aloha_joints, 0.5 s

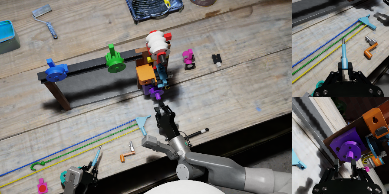R joints 7 42 -59 -115 -7 39 -43, 443 -129 103, 99 9 -9, 12 -54 83, 26. L joints -45 89 100 -133 -56 -8 16, 319 170 75, 69 -54 -48, -60 -80 2, 12. Camera 119 34 1067, 37 -12 -92, -31 -95 0
[-0.778, 1.558, 1.743, -2.325, -0.981, -0.146, 0.276, 0.17, 0.120, 0.739, -1.038, -2.006, -0.116, 0.688, -0.758, 0.38]

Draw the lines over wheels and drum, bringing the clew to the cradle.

[-0.822, 1.724, 1.697, -2.236, -1.045, -0.361, -0.037, 0.00, 0.206, 0.852, -1.115, -2.066, -0.180, 0.734, -0.602, 0.39]
